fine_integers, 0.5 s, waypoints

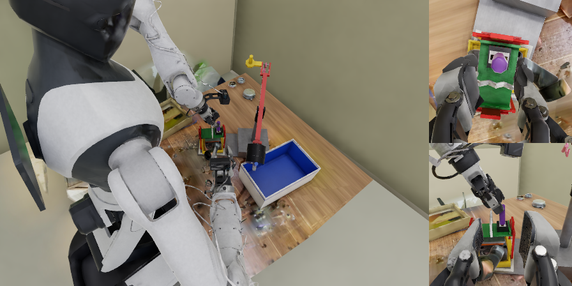R 297 -119 228, 55 80 24, 82 -57 0, 40. L 392 44 167, 45 -23 -86, -40 -92 4, 35. Camera -6 -477 919, 35 47 -81, 80 -60 0
29746,-11907,22846,-13993,-7406,-17918,4049,39207,4402,16665,28424,-5700,7576,3537

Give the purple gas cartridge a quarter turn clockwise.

29756,-11910,22866,-13997,-7409,-17919,4206,40036,4013,16716,30314,-5467,2722,3546
